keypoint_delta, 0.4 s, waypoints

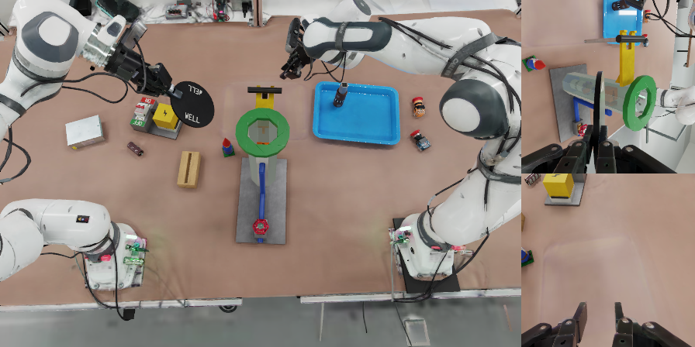R 70 917 746, -53 85 6, 15 2 99, 30. L -234 698 497, 72 67 -18, 67 -74 -6, 6. Camera 1120, -2 93 37, 100 2 0

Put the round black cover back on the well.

R481526517498501497498499507 L521505512528431476548429476
